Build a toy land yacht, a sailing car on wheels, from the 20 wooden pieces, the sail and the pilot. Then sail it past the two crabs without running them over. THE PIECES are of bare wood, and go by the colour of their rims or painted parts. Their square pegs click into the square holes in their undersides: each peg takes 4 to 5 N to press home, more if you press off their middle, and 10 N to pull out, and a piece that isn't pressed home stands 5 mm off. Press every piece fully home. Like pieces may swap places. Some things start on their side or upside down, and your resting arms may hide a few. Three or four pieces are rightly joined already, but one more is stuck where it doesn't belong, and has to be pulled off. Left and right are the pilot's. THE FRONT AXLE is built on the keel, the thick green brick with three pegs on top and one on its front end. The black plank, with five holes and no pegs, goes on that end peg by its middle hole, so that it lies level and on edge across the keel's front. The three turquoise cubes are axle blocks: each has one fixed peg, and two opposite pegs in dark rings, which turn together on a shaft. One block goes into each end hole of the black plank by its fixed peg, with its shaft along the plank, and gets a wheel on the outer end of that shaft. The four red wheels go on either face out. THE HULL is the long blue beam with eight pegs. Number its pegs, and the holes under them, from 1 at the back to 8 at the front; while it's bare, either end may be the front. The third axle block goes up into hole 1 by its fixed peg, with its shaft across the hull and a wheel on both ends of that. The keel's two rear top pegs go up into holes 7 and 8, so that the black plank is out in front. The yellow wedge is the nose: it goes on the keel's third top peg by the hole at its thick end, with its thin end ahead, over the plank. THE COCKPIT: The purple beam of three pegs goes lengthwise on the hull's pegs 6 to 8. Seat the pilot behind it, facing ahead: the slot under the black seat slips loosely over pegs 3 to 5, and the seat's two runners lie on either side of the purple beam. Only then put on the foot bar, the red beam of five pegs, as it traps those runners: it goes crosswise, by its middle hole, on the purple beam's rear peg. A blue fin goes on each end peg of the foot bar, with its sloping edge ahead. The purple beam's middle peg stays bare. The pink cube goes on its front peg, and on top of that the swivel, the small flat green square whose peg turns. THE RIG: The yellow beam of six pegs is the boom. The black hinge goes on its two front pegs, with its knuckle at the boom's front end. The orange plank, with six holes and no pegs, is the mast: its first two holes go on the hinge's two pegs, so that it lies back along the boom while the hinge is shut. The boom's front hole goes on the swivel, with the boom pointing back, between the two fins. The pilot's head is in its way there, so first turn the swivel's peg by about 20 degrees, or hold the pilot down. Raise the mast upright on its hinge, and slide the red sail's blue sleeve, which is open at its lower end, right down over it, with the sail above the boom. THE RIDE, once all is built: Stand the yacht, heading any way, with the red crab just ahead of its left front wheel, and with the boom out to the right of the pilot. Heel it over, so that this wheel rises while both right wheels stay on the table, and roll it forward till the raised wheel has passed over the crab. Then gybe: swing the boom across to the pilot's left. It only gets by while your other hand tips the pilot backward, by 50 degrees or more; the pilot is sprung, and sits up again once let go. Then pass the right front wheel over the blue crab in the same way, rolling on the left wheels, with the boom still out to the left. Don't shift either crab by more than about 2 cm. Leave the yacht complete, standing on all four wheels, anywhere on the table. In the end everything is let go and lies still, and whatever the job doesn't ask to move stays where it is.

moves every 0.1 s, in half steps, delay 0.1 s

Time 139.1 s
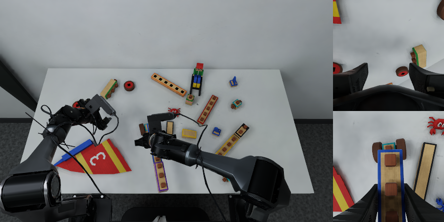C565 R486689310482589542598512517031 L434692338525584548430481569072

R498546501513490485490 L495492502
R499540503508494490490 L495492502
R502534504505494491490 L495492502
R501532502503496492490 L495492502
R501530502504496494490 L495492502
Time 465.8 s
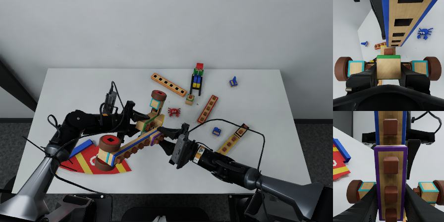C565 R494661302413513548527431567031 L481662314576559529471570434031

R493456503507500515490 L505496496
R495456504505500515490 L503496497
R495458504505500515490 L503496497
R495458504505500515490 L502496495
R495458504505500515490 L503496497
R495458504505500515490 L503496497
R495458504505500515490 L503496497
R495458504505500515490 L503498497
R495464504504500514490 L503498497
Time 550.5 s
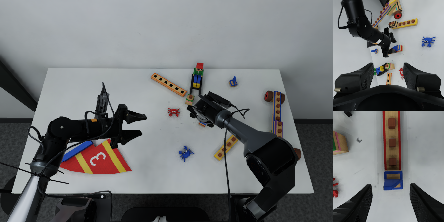C565 R539700338514596525584502446052 L479650306580551531474576441052

R487470506499530531500
R491490515500536533465
R493494523501538535465
R489494529503540536479
R490492535503540536500
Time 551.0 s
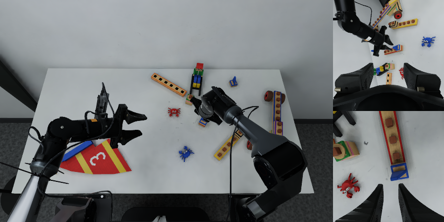C565 R538694340501597523569516430019 L479650306580551531474576441052

R492492536503540536500
R495494537502540534500
R498500538502540534500
R499502540502542532500
R504506542500542533500
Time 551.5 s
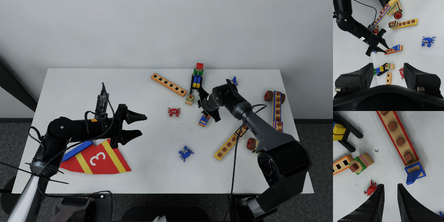C565 R539692346486595527543530415017 L479650306580551531474576441052

R507508543499544531500
R511510543499544531500
R512512545499544531500
R517512547499544531500
R519514546497544532500
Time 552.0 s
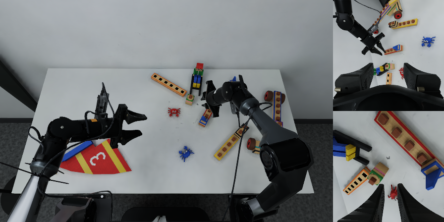C565 R542692354476592532511535407017 L479650306580551531474576441052

R524514548496546530500
R528514547498546529500
R532514547498546529500
R535514548498546529500
R540518545497546528500
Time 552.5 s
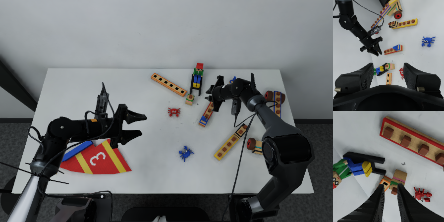C565 R548694362470587539476533409017 L479650306580551531474576441052

R543518546497548528500
R547516545499548527500
R549516546499548527500
R555516543499548527500
R558518541496548526500
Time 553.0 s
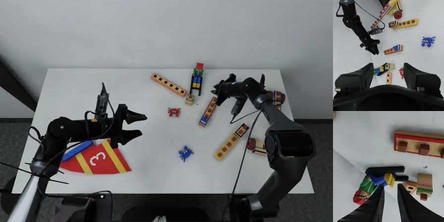C565 R558696369469582548445526421017 L479650306580551531474576441052

R562518540498548525500
R564516539498548525500
R568516537500550524500
R571516536501550526500
R574514532501550526500
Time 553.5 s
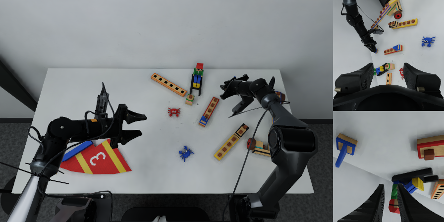C565 R570698375473578557420515442017 L479650306580551531474576441052

R577514529500550524500
R555514519499536518500
R550514519500532515500
R548514518500528515500
R550514517500530515500
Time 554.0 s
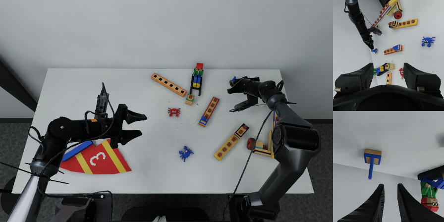C565 R581699379479574564407505464017 L479650306580551531474576441052

R536514512501522511500
R522518514499516507500
R514522516498512505500
R512526517498510505500
R509526516499508503500
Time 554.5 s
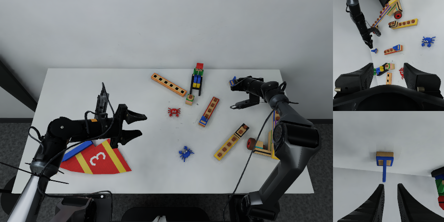C565 R586701382482573566404500474017 L479650306580551531474576441052

R509524516499508503500
R509524516499508503500
R507522516500508504500
R506520513500506504500
R503516507
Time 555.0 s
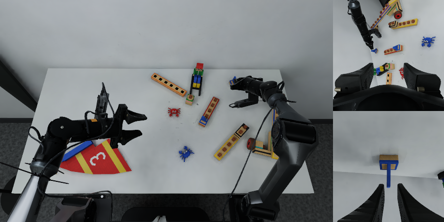C565 R587704384483572567403499477017 L479650306580551531474576441052

R504512505
R503512503
R503512503
R505512502
R505512502
R503512503
R505512502
R505512502
R505512502
R503512503
R503512503
R505512502
R504512500
R504512500
R504512500
R504514500
R504514500
R504512500
R504514500
R504514500
R504514500
R504512500
R504514500
R504512500
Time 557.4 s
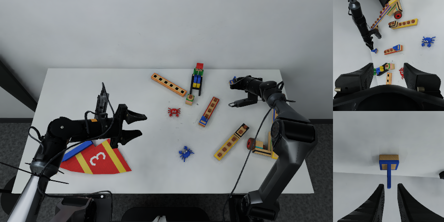C565 R587704385483572567403498477017 L479650306580551531474576441052

R504510500
R504508500
R504508500
R503518507499508498500
R504526514499514498500
R503524512499512498500
R500522513498508501500
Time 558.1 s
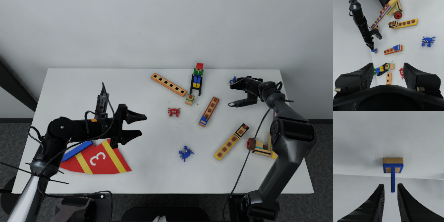C565 R588706386487572568402500481017 L479650306580551531474576441052

R498518514
R498518514
R498518514
R496520515
R497518512
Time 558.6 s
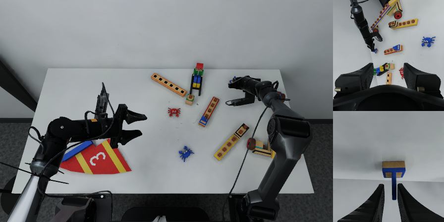C565 R587709388488572568401499483017 L479650306580551531474576441052

R497516508
R499514507
R498510505
R499508503
R499508503
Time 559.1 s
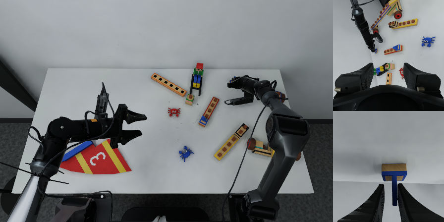C565 R587711390488573568401499483017 L479650306580551531474576441052

R499508503
R498508501
R500506500
R500506500500502500483
R500508500500502500483
R500508500
R497508499
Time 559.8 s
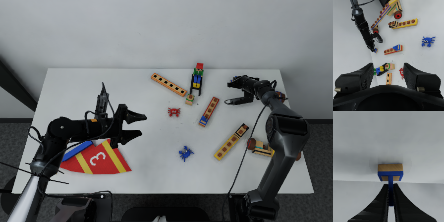C565 R587710390488572568401499483005 L479650306580551531474576441052

R497510499
R497510499
R499510498
R499510498
R499508498
R499510498
R499510498
R499510498
R499508498
R499510498
R499508498
R499508498
R499508498
R497508499
R497508497
R499508498
R499508498
R499508498
R499508498
R499508498
R499508498
R499508498
R499508498
R499506498
R499506498
R499506498
R493484494498496501496
R490462492498494501496
R472458478496480500496
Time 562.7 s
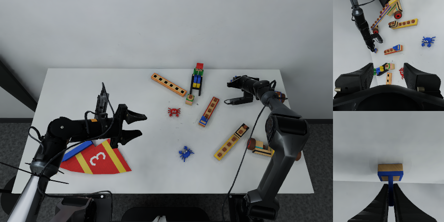C565 R587710390488572568401499484005 L479650306580551531474576441052

R456456467495466498496
R445464457495456498496
R442472450495452498496
R442476445495450498496
R443476442497450497496
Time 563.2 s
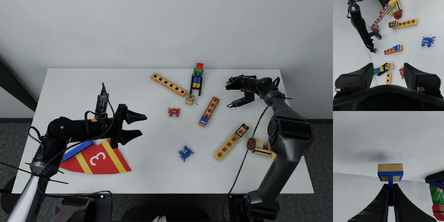C565 R579705385474575561407499462005 L479650306580551531474576441052

R445472442497450499496
R446470439500450500496
R449468436501452502496
R454468438503454501496
R468474455502468504496
